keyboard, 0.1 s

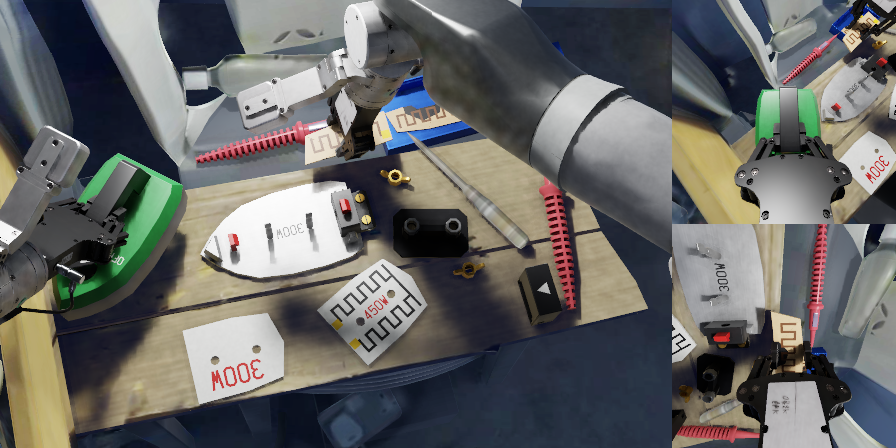R 6 998 457, -20 98 4, -29 -10 95, 32. L -243 928 332, 33 71 62, 89 0 -46, 22. Camera 1119, 0 95 33, 100 0 0

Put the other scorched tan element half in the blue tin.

R> d9 f4 w10 i1 x6 L> x22
